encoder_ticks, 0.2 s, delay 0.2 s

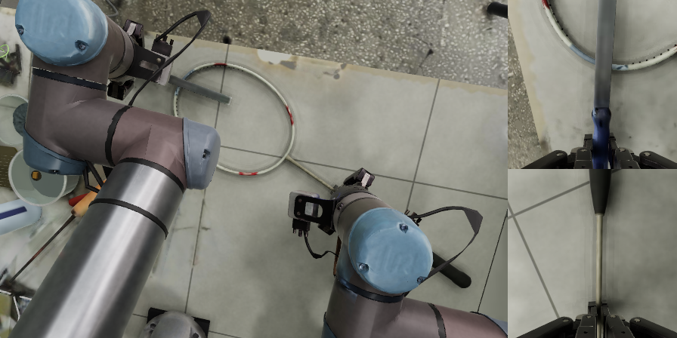R joints 89 -83 134 -141 -90 -66, 400 -74 19, 1 1 -100, -91 41 0, 7. L joints 87 -66 109 -134 -78 -84, 572 355 28, 3 21 -98, -99 15 0, 19. Camera 500 55 642, -13 6 -99, 18 -98 -9
3059,1105,3577,439,1021,1296,7,3033,1297,3293,521,1158,1091,19

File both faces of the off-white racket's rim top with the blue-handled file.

3059,1105,3577,439,1021,1296,0,3070,1308,3269,527,1159,1130,0
